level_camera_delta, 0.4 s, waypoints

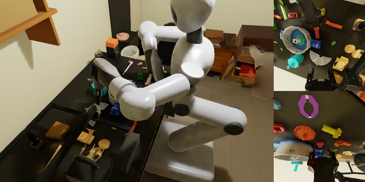R -12 916 786, -44 90 -2, 1 -1 -100, 54. L -230 786 749, -17 97 18, -8 17 -98, 57. Camera 976, 0 69 72, 100 0 0

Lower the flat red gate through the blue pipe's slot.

R482545505501499498499 L500500500500500500501
